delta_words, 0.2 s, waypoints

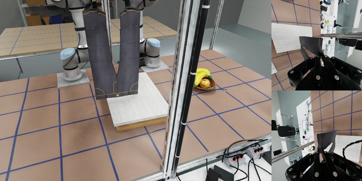R -201 165 989, 15 84 -52, -24 54 80, 12. L -41 164 1035, 15 84 -52, 24 -54 -81, 10. Camera 815, 0 55 83, 100 0 0

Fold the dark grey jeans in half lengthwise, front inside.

R right 22 away 7 tipnear 1 cw 1 tipright 1 close 11 L right 22 up 1 away 7 tipnear 1 tipright 1 close 10
